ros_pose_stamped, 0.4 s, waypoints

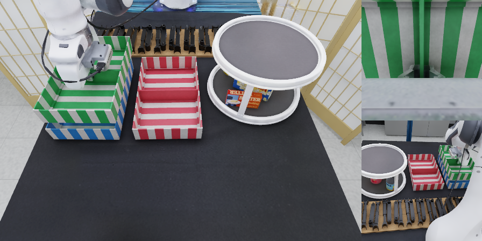R 651 -222 119, -1 1 -100, -100 -3 1, 5. Camera 1133 71 566, -59 -3 -81, -5 100 0
pose: {position: {x: 0.6513, y: -0.2217, z: 0.1189}, orientation: {x: -0.718, y: 0.696, z: 0.005, w: 0.001}}
gripper: {position: 0.0049}

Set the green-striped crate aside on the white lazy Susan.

pose: {position: {x: 0.6376, y: -0.0885, z: 0.1945}, orientation: {x: -0.719, y: 0.695, z: 0.002, w: 0.000}}
gripper: {position: 0.0000}
